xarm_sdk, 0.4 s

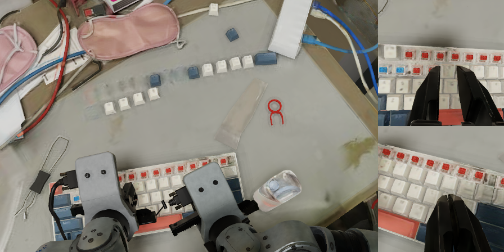R 208 -44 42, 67 16 -73, 15 -99 -9, 0. L 244 57 54, 55 -19 -82, -14 -98 13, 17. Camera 118 -5 715, 27 -9 -96, -31 -95 0
right.set_servo_cartesian([207.5, -43.9, 41.9, -173.1, -43.1, 3.7])
right.set_gripper_position(0)
left.set_servo_cartesian([243.6, 56.9, 54.1, 170.8, -34.2, -2.8])
left.set_gripper_position(174)

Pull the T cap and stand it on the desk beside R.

right.set_servo_cartesian([204.8, -45.7, 38.8, -174.1, -41.8, 4.8])
left.set_servo_cartesian([240.7, 56.7, 45.4, 171.0, -34.3, -2.9])
left.set_gripper_position(169)
